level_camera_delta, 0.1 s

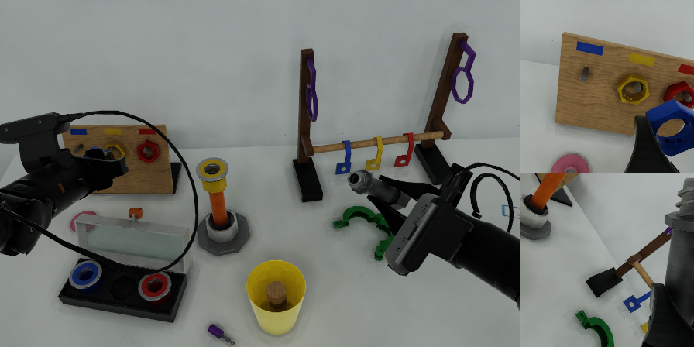R 143 427 380, -57 15 80, 51 -70 50, 22. L -259 438 463, 5 49 87, 98 -19 5, 34. Camera 579, -3 71 70, 100 4 0

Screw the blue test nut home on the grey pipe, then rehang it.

R500500500500500500478 L459518530514506516466
